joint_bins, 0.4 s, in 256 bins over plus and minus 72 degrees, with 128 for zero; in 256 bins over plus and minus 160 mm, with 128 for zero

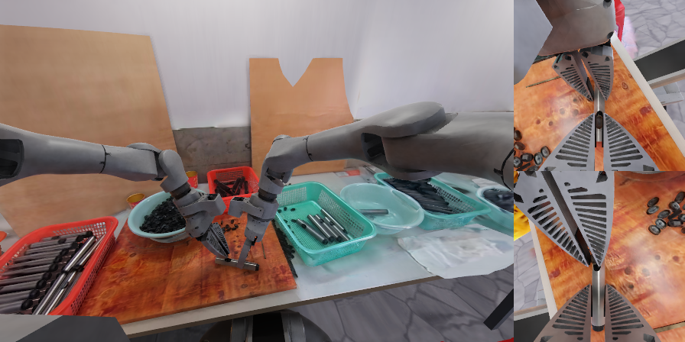R joints 5 -8 -115 -63 72 -47 44, 222 82 37, -19 32 -93, 94 -20 -26, 21. L joints -9 54 118 -90 -36 7 -57, 232 137 65, -10 -44 -89, -98 21 1, 11. Base. Camera -242 24 606, 89 1 -46, 1 -100 -1

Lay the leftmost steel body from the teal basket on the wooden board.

128 128 128 128 128 128 128 18 129 126 128 127 127 130 130 9 128 128 128
